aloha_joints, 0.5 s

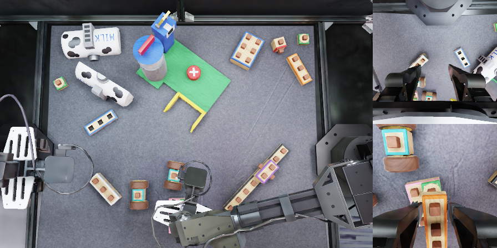R joints 17 26 -11 -2 71 118, -134 -11 70, 0 0 -100, -19 -98 0, 31. L joints -6 -38 37 0 89 -5, -12 306 201, -1 -4 -100, 100 0 0, 53. Camera 2 -9 844, 12 0 -99, 0 -100 0
[-0.110, -0.657, 0.640, 0.005, 1.549, -0.088, 0.98, 0.293, 0.460, -0.184, -0.031, 1.247, 2.058, 0.57]

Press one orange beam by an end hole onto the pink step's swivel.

[-0.105, -0.637, 0.646, 0.009, 1.550, -0.083, 1.00, 0.287, 0.464, -0.177, -0.046, 1.226, 2.097, 0.00]
